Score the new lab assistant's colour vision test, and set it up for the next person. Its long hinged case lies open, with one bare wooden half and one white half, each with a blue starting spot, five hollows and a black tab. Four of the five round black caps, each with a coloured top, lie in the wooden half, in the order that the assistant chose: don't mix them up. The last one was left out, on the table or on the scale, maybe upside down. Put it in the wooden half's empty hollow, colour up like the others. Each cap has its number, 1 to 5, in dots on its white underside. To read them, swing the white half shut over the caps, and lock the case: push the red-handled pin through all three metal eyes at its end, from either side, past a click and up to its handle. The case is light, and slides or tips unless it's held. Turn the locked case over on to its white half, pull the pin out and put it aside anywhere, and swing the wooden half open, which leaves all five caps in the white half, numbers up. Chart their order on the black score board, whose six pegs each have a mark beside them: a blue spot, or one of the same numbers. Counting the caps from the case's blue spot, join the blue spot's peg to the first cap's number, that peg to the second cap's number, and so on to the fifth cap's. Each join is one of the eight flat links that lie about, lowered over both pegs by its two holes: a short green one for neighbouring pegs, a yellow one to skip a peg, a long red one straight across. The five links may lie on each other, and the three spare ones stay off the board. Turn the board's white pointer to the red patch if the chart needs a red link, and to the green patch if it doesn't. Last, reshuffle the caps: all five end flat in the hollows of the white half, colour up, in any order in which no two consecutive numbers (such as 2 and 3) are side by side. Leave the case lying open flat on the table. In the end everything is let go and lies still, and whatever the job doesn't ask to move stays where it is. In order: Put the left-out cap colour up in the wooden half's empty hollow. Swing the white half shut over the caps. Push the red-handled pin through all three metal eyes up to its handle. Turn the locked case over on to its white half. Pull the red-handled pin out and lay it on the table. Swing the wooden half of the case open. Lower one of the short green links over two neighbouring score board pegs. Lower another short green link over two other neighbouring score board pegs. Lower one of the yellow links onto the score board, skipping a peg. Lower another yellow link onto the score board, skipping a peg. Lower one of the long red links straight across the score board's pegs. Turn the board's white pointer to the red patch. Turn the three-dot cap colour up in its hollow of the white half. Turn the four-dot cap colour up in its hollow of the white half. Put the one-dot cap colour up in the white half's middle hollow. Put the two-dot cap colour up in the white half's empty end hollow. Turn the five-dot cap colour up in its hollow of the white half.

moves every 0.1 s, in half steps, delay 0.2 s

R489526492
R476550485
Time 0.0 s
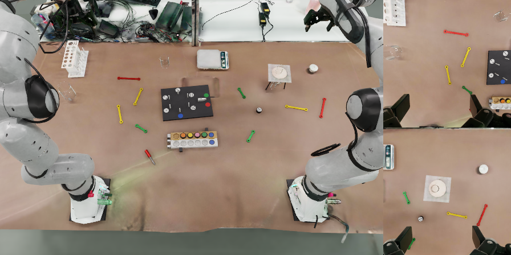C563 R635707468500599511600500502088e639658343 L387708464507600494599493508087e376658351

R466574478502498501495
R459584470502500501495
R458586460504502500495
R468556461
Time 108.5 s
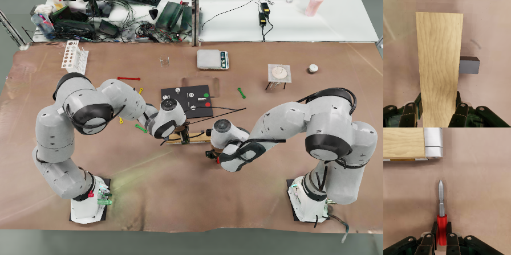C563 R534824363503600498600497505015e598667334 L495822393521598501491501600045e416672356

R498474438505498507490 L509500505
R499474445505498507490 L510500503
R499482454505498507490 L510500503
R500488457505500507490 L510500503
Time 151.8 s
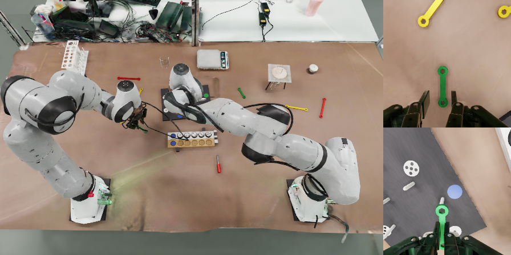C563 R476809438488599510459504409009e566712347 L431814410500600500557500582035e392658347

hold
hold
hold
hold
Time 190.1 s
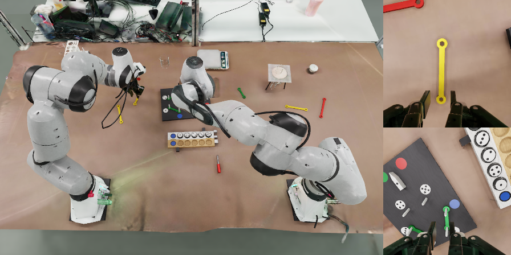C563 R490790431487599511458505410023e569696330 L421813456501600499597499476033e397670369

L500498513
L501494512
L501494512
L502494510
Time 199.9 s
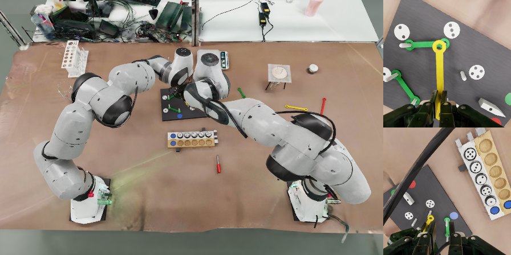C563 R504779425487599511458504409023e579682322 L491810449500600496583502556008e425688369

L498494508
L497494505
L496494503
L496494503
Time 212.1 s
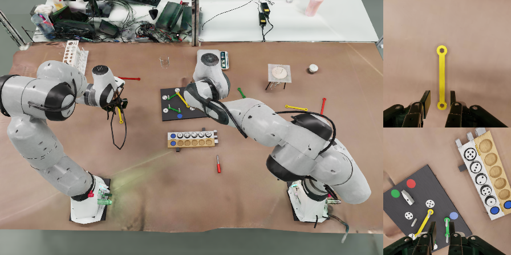C563 R504779425487599511459504409023e579682322 L400813430498600499596502528032e387660354

L500504487
L500504487
L500504487
L501502489
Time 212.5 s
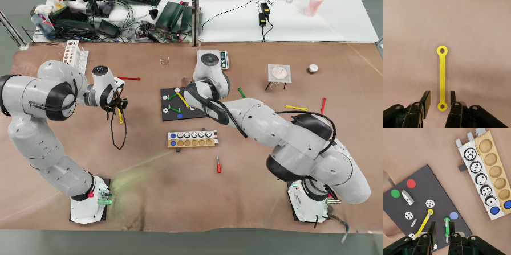C563 R504779425487599511459504409023e579682322 L400814430499600499596502527032e387660354

L502498492
L502494496
L503494499
L503492499
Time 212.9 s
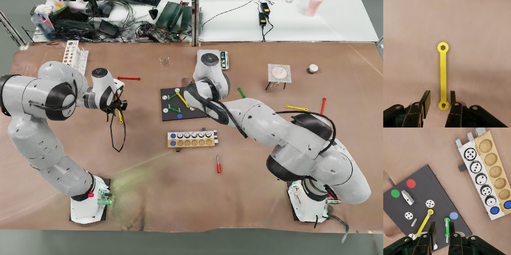C563 R504779425487599511459504409023e579682322 L399815428499600500596501527032e387660354

L503492499
L503494499
L501494498
L499498497
L499500497
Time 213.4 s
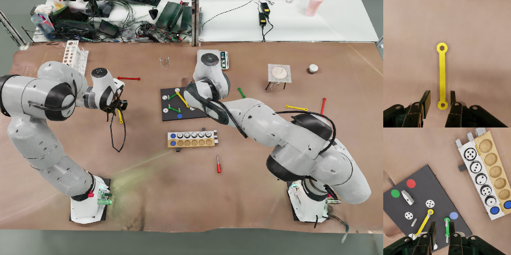C563 R504779425487599511459504409023e579682322 L400814429499600500596501527032e387660354

L499500497
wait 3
L501512498
L501522498
L500534500
L496542503
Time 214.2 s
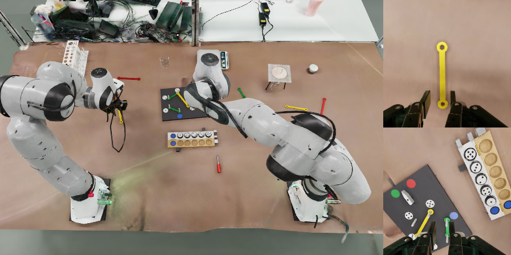C563 R504779425487599511459504409023e579682322 L400814428500600500596500527032e387660353

L496550507
L494556511
L494550512
L494540512
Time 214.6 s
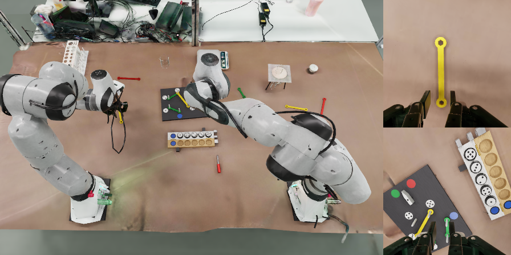C563 R504779425487599511459504409023e579682322 L401817427501600499596499527032e388661355

L494528515
L495520518
L497518519
L497518519
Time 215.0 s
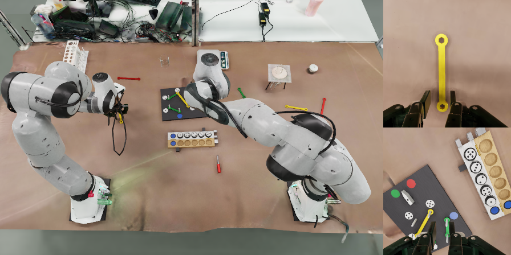C563 R504779425487599511459504409023e579682322 L400820426501600499596500527032e390662358

L498518517
L500518513
L500512509
L500508504
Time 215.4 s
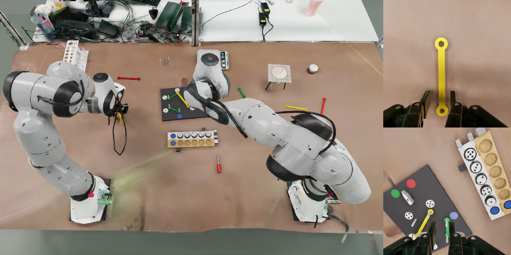C563 R504779425487599511459504409023e579682322 L400822427500600500596500527032e391663359

hold
hold
L500496496499500497467
L500496496499500497467
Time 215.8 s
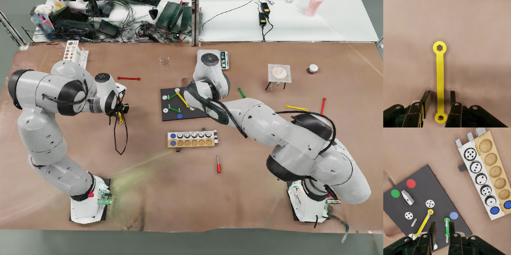C563 R504779425487599511459504409023e579682322 L400824429499600500596501527032e392664361

L500496496501500498469
L498498495500500500484
L498498495500500500491
L498498495500500500491
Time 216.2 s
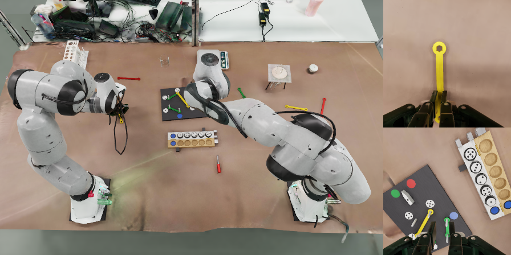C563 R504779425487599511459504409023e579682322 L400823429500600500596500527009e392664361

L498498495500500500491
L498498495
L498498495
L498498495
L498498495
L498482495
L498468495
L499428497
L501390498
L528382508500514500491
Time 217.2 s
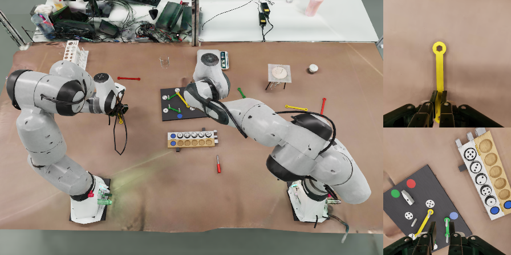C563 R504779425487599511459504409023e579682322 L399822428500600500596500527009e391663359

L552388513500528500491
L573422520500542500491
L580456528501550503491
L583480539500556504491
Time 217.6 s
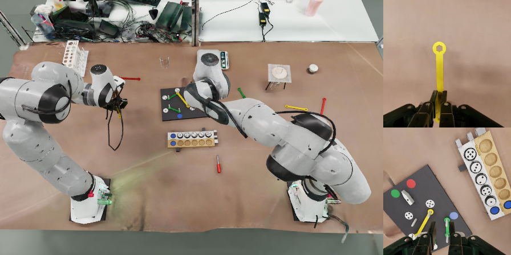C563 R504779425487599511459504409023e579682322 L403808429502600500598498519009e385658350

L584494546499556506491
L586500552499556506491
L587504554499556506491
L589508555499556506491
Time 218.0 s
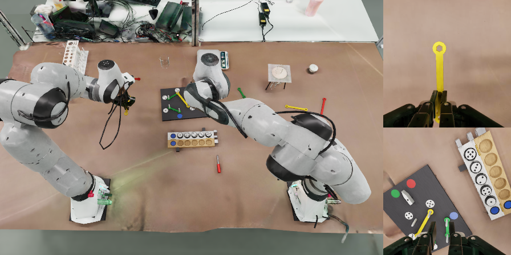C563 R504779425487599511459504409023e579682322 L415803431503600501600497492009e385658348

L591508554499556506491
L596506554497556505491
L596506554497554505491
L598506554497554505491
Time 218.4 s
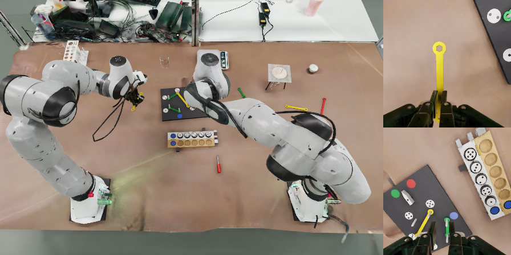C563 R504779425487599511459504409023e579682322 L426802437502600501593499463009e391660351

L598506554498554504491
L598508551498554504491
L598508551496554503491
L598508551496554503491
